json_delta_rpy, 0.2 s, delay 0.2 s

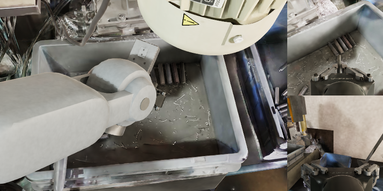R 304 -452 290, 88 38 -28, 39 -92 0, 102. L 522 174 41, 46 -19 -87, -43 -90 -3, 10. Camera 159 194 730, 46 -1 -89, -2 -100 0

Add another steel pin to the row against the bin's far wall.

{"left": {"position": {"x": 14.7, "y": 2.4, "z": -3.6}, "rotation": {"roll": -0.6, "pitch": 0.3, "yaw": 8.1}, "grip": 0.00}}
